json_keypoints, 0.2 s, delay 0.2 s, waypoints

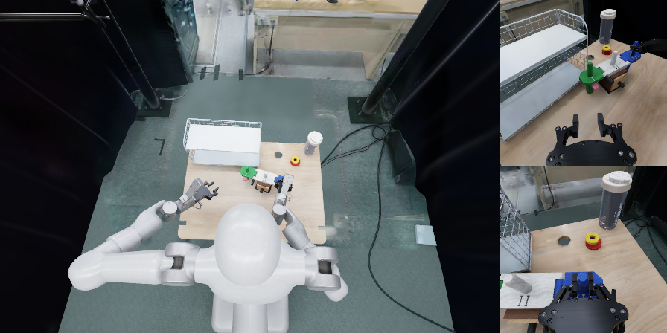R 434 -166 145, 84 -21 -49, -25 -97 -1, 16. L 364 195 216, 62 -63 -47, -71 -70 0, 31. Camera -17 -4 1415, 38 2 -92, 3 -100 -1
{"right": {"points": [332.7, -141.6, 204.4, 438.5, -148.9, 145.4, 429.6, -184.0, 145.0]}, "left": {"points": [289.4, 270.1, 272.4, 345.6, 176.8, 216.0, 382.0, 212.8, 215.9]}}

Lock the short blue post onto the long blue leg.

{"right": {"points": [329.7, -155.6, 204.6, 434.7, -157.5, 145.6, 432.3, -177.3, 145.3]}, "left": {"points": [289.0, 271.0, 272.1, 344.9, 177.4, 215.9, 381.7, 213.6, 215.8]}}
